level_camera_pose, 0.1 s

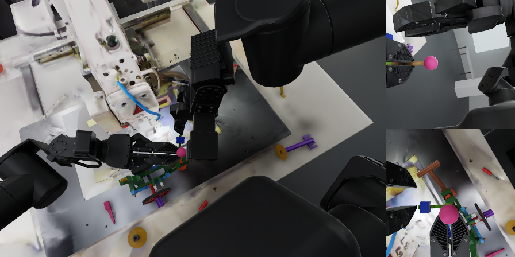R -16 488 207, -13 99 2, -99 -13 1, 30. L -37 487 141, 99 14 -1, -3 17 -99, 6. Camera 757, 0 92 39, 100 0 0
R496622302487599502401487501030 L491622285599514499497517401006

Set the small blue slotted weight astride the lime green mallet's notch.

R506627309487599501401487506031 L490623284599514500497517402000
